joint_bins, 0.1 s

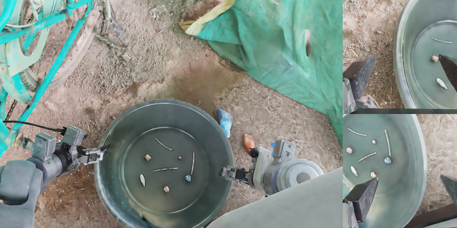R joints -110 77 24 131 83 -41 56, 163 -132 180, 23 25 -94, -53 -78 -34, 80. L joints 66 -40 -8 -96 -29 36 35, 397 196 179, 30 -55 -78, -69 -69 21, 80. Camera 120 68 1195, 26 -10 -96, -35 -94 0

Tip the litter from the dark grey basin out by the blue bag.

136 132 128 123 145 127 148 188 118 127 137 134 134 127 136 189
